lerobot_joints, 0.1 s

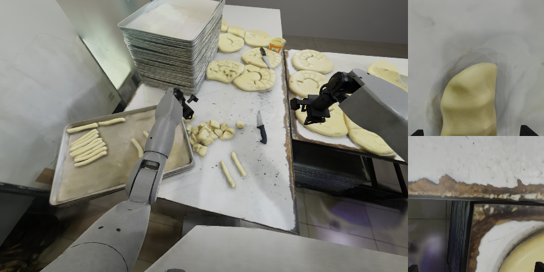R joints -41 -63 45 101 25 -35 87, 572 -377 251, 13 -5 -99, 99 -9 13, 66. L joints 30 9 -11 -63 -55 46 74, 715 192 52, 19 -20 -96, -73 -68 -1, 56. Torso joints -68. Base. Head 2 60. Camera 156 65 765, 50 2 -87, 4 -100 0
{"right_j1.pos": -40.9, "right_j2.pos": -63.1, "right_j3.pos": 45.5, "right_j4.pos": 101.3, "right_j5.pos": 25.0, "right_j6.pos": -34.5, "right_j7.pos": 86.9, "right_grip.pos": 73, "left_j1.pos": 29.8, "left_j2.pos": 9.1, "left_j3.pos": -11.0, "left_j4.pos": -63.1, "left_j5.pos": -55.4, "left_j6.pos": 46.5, "left_j7.pos": 74.5, "left_grip.pos": 62, "t1.pos": -68.1, "forward.pos": 0.0, "left.pos": 0.0, "turn_left.pos": 0.0, "pan.pos": 2.5, "tilt.pos": 60.4}

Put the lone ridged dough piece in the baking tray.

{"right_j1.pos": -40.9, "right_j2.pos": -63.1, "right_j3.pos": 45.5, "right_j4.pos": 101.3, "right_j5.pos": 25.0, "right_j6.pos": -34.5, "right_j7.pos": 86.9, "right_grip.pos": 74, "left_j1.pos": 30.0, "left_j2.pos": 6.9, "left_j3.pos": -8.6, "left_j4.pos": -61.3, "left_j5.pos": -57.5, "left_j6.pos": 44.8, "left_j7.pos": 73.6, "left_grip.pos": 63, "t1.pos": -68.1, "forward.pos": 0.0, "left.pos": 0.0, "turn_left.pos": 0.0, "pan.pos": 2.3, "tilt.pos": 60.4}
